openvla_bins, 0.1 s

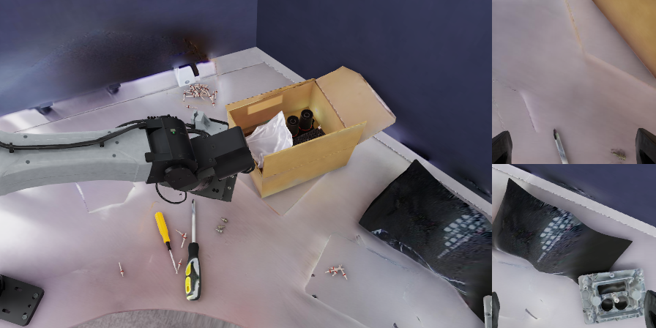R 414 84 537, 15 5 99, 95 27 -15, 98. L -78 22 807, 5 6 100, 97 23 -7, 82. Camera 811, 0 -48 -88

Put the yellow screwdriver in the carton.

128 128 128 128 128 128 255 123 135 130 126 122 117 166
